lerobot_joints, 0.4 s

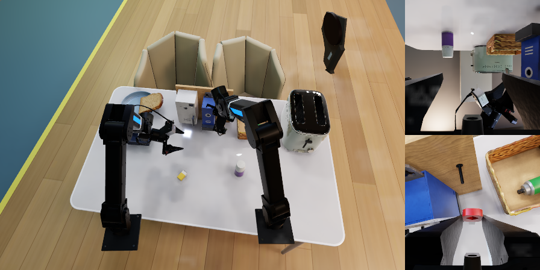R joints 22 122 84 -21 14 -138, 494 -142 201, 51 -9 -86, -40 -90 -14, 28. L joints -4 141 76 -16 67 81, 386 70 151, -4 -91 -41, 100 -4 1, 83. Camera -191 -28 1101, 54 0 -84, -4 -100 -3
{"right_j1.pos": 21.9, "right_j2.pos": 122.1, "right_j3.pos": 83.8, "right_j4.pos": -20.5, "right_j5.pos": 13.6, "right_j6.pos": -138.2, "right_grip.pos": 33, "left_j1.pos": -4.3, "left_j2.pos": 140.6, "left_j3.pos": 76.5, "left_j4.pos": -15.9, "left_j5.pos": 67.3, "left_j6.pos": 81.2, "left_grip.pos": 99}

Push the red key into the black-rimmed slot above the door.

{"right_j1.pos": 21.0, "right_j2.pos": 121.7, "right_j3.pos": 88.2, "right_j4.pos": -30.0, "right_j5.pos": 5.5, "right_j6.pos": -121.0, "right_grip.pos": 0, "left_j1.pos": -4.3, "left_j2.pos": 140.6, "left_j3.pos": 76.5, "left_j4.pos": -15.9, "left_j5.pos": 67.3, "left_j6.pos": 81.2, "left_grip.pos": 100}
